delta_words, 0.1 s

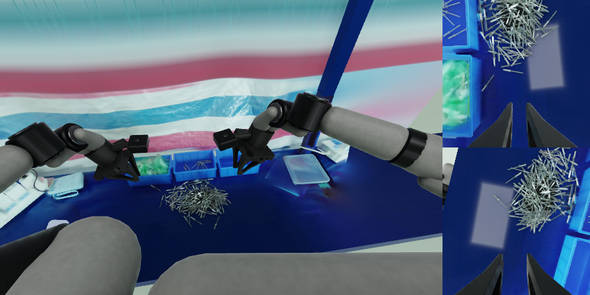R 47 448 364, -38 91 -17, -40 1 92, 22. L -231 472 355, 42 90 5, 10 1 -99, 13. Base. Camera 626, 0 71 70, 100 0 0

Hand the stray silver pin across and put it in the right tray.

R right 0 tipaway 0 close 1 L open 1 B510500498
